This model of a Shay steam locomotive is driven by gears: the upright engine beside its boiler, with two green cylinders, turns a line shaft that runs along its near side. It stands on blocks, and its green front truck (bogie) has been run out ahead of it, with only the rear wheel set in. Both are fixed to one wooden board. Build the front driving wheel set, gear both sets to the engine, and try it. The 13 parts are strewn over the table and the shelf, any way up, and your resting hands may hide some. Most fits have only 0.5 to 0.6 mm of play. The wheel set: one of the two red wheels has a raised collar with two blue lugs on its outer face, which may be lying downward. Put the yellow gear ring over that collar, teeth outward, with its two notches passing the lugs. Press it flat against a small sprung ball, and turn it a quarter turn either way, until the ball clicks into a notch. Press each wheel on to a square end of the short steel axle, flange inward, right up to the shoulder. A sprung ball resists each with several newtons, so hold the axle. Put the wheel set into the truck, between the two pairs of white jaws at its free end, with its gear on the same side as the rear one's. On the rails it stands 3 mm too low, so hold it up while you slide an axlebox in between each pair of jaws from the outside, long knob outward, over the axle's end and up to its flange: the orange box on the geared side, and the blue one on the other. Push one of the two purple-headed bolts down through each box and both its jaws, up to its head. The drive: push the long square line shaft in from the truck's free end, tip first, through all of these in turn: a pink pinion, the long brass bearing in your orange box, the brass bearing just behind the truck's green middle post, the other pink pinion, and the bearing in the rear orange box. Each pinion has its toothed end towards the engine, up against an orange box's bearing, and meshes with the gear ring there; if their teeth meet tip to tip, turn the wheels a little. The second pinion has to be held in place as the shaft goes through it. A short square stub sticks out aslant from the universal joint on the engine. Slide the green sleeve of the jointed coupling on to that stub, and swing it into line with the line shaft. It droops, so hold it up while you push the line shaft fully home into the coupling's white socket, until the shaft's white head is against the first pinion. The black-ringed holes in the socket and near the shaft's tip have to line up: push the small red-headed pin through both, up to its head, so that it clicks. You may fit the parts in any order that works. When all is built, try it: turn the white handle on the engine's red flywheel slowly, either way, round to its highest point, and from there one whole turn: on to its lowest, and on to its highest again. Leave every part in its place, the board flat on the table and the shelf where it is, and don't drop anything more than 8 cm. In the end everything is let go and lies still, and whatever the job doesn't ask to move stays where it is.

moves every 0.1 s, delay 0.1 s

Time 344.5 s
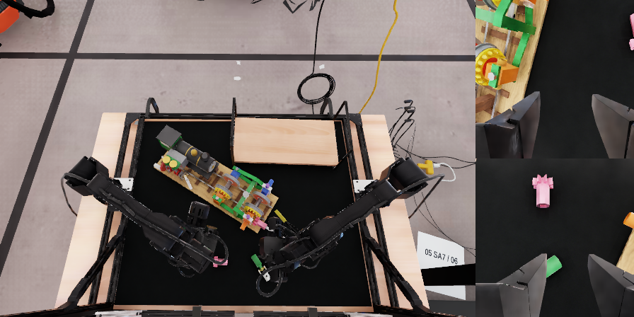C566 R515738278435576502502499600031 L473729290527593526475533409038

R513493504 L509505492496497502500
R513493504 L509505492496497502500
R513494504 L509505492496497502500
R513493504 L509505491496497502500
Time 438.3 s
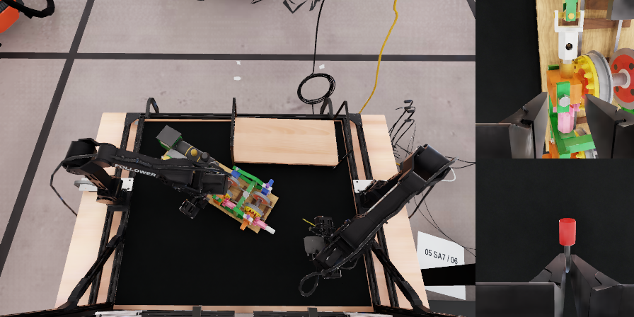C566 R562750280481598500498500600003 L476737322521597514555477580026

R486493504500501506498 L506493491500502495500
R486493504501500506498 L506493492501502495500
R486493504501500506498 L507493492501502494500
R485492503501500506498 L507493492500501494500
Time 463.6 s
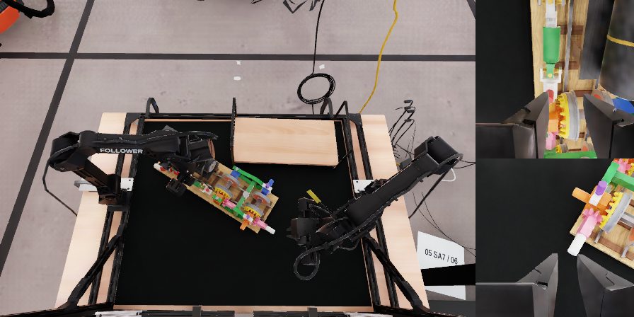C566 R535724289436577505502495600014 L464731337517599503552489584024

L489495508497500497500
L489494509496500497500
L491496507497500498500
L490497505497500498500
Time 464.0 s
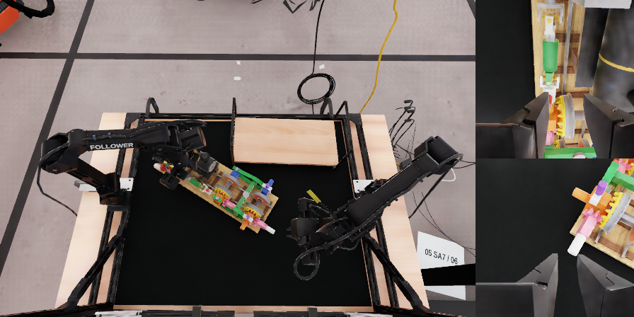C566 R535724289436577505502495600014 L460729340521598497552491585024

L489497505497501497500
L487497507496500497500
L487497507496500497500
L487497506496500497500
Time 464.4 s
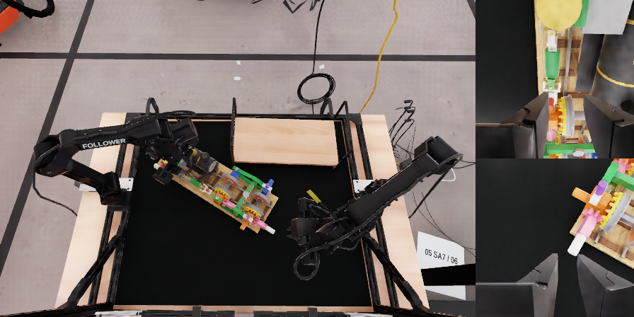C566 R535724289436577505502495600014 L456727342525597493552493585024

L487497506497500497500
L487497507497500497500
L489498505497500498500
L489499504497500498500
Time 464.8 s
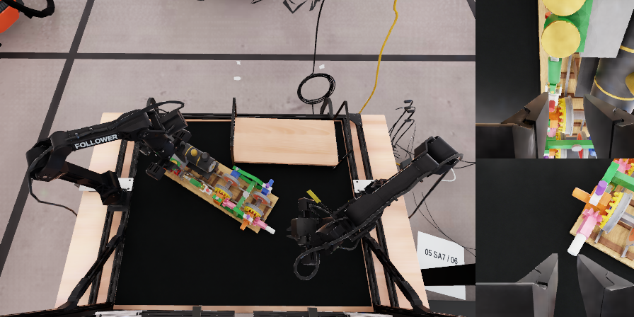C566 R535724289436577505502495600014 L450726345529595487552495586024

L488500504496500498500
L486500505496500497500
L486500505496501497500
L486499505496500497500
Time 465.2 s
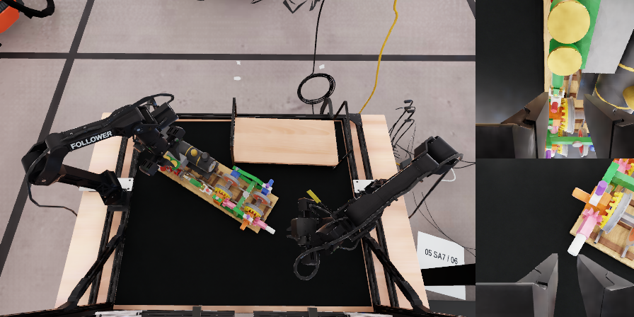C566 R535724289436577505502495600014 L445725347533593482551498586024

L486499505496500497500
L486499505497500497500
L489499504497500498500
L489501504497500498500
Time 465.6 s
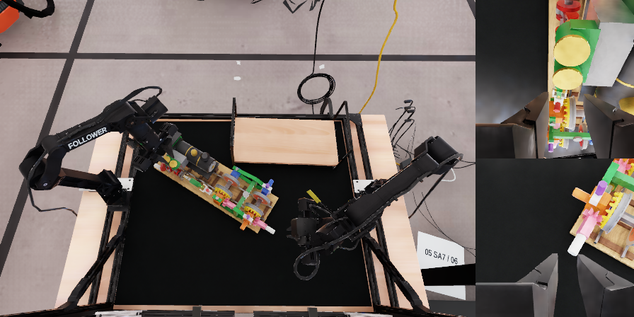C566 R535724289436577505502495600014 L440725349537590478551500586024

L487503504497500497500
L486503504496500497500
L486503504496500497500
L487502505496500497500
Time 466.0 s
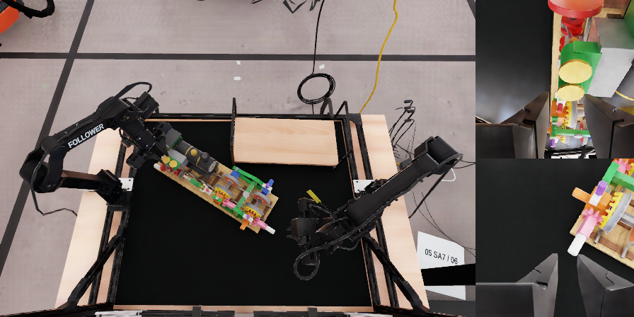C566 R535724289436577505502495600014 L435725351541587473551503586024

L486503504496500497500
L486503504496500497500
L487505505496500497500
L487506505496500498500
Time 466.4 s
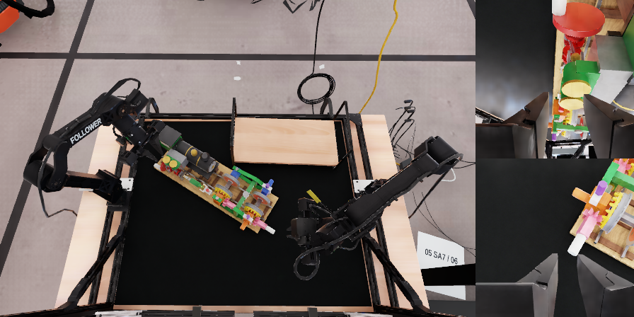C566 R535724289436577505502495600014 L430726353545583469551504586024

L487506505496501497500
L487506505495501497500
L488506504495500497500
L488506505496500497500
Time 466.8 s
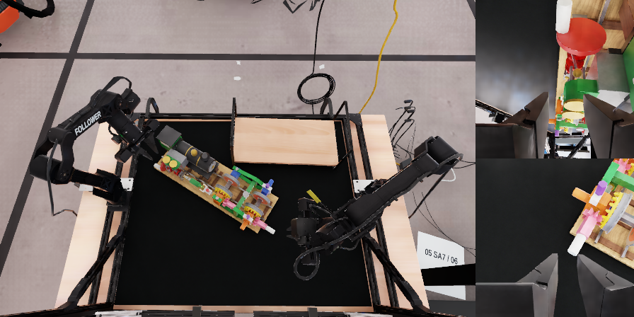C566 R535724289436577505502495600014 L425729355549579464552507585024

L488506505496500497500
L492504503497500498500
L493506503497500498500
L493509504496500497500
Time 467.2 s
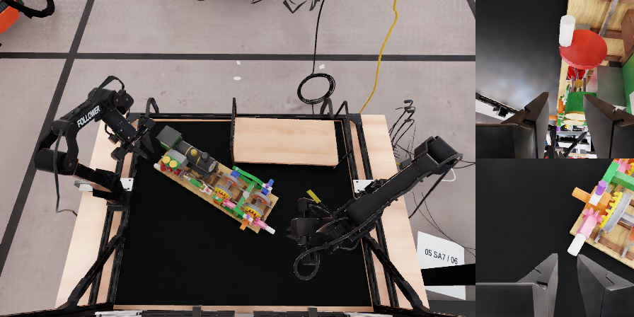C566 R535724289436577505502495600014 L422730356551576461552509585024

L491511505496500497500
L492510505496500497500
L493509505497500498500
L493509504497500498500
